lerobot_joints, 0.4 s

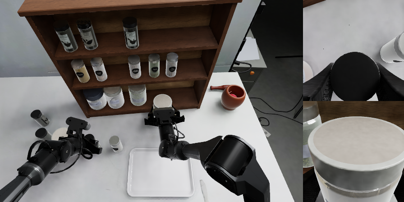R joints 52 121 -56 56 -53 -27, 442 -66 108, 96 1 -29, 1 -100 0, 79. L joints -6 79 -40 -2 26 9, 309 232 112, 50 -21 -84, -36 -93 2, 43. Camera 9 -3 778, 58 -2 -81, -6 -100 -2
{"right_j1.pos": 51.8, "right_j2.pos": 120.8, "right_j3.pos": -56.2, "right_j4.pos": 55.9, "right_j5.pos": -52.9, "right_j6.pos": -26.6, "right_grip.pos": 80, "left_j1.pos": -6.2, "left_j2.pos": 78.7, "left_j3.pos": -39.9, "left_j4.pos": -2.5, "left_j5.pos": 25.5, "left_j6.pos": 8.5, "left_grip.pos": 43}

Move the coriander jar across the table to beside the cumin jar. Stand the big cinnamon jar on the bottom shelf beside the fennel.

{"right_j1.pos": 51.6, "right_j2.pos": 120.6, "right_j3.pos": -56.1, "right_j4.pos": 55.3, "right_j5.pos": -53.1, "right_j6.pos": -26.2, "right_grip.pos": 38, "left_j1.pos": -9.5, "left_j2.pos": 74.1, "left_j3.pos": -31.6, "left_j4.pos": 1.2, "left_j5.pos": 24.3, "left_j6.pos": 6.1, "left_grip.pos": 0}
